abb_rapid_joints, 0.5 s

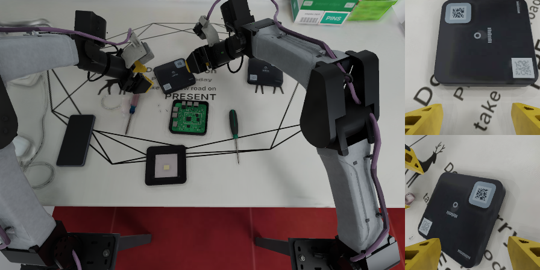R joints 24 147 125 -31 -37 -4, 518 35 59, 19 75 -64, 71 -55 -44, 57. L joints -3 123 86 -27 35 51, 479 186 43, 32 -59 -74, -89 -47 -1, 58. Camera 54 2 555, 41 1 -91, 2 -100 0
T_ROB_R: MoveAbsJ [24.4,146.5,124.7,-30.9,-37.1,-3.5], vmax, fine, tool0;
T_ROB_R: g_MoveTo 57.3;
T_ROB_L: MoveAbsJ [-3.4,123.4,85.7,-26.6,35.0,50.8], vmax, fine, tool0;
T_ROB_L: g_MoveTo 57.7;

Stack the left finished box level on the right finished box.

T_ROB_R: MoveAbsJ [24.7,147.7,126.1,-31.8,-37.9,-4.2], vmax, fine, tool0;
T_ROB_R: g_MoveTo 56.7;
T_ROB_L: MoveAbsJ [-3.6,124.0,85.7,-26.4,37.3,50.7], vmax, fine, tool0;
T_ROB_L: g_MoveTo 57.2;
